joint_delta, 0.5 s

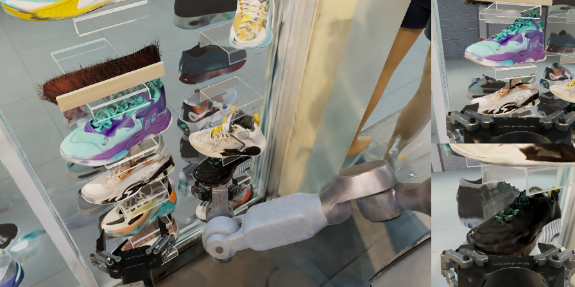R joints -14 89 -57 50 76 25 78, 654 -92 438, 79 -48 -38, -52 -86 -1, 103. L joints 91 -29 -31 -129 -53 2 -15, 478 230 698, 93 -31 -21, -31 -95 0, 103. Camera 71 306 1294, 59 -40 -70, -56 -83 0

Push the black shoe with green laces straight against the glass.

R498499502500501497501500
